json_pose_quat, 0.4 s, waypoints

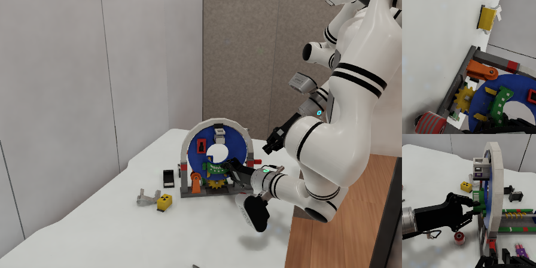R 218 -92 137, 62 33 -71, 45 -89 -2, 15. L 319 -8 96, 77 -60 -22, 40 19 90, 18. Camera 117 763 515, 32 -88 -37, -94 -34 0
{"right": {"position": [0.218, -0.092, 0.137], "rotation": [0.097, -0.900, -0.212, -0.368], "gripper": 0.015}, "left": {"position": [0.319, -0.008, 0.096], "rotation": [0.605, 0.618, 0.476, 0.159], "gripper": 0.018}}

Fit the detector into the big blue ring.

{"right": {"position": [0.218, -0.092, 0.136], "rotation": [0.097, -0.901, -0.212, -0.367], "gripper": 0.014}, "left": {"position": [0.319, -0.009, 0.096], "gripper": 0.033}}
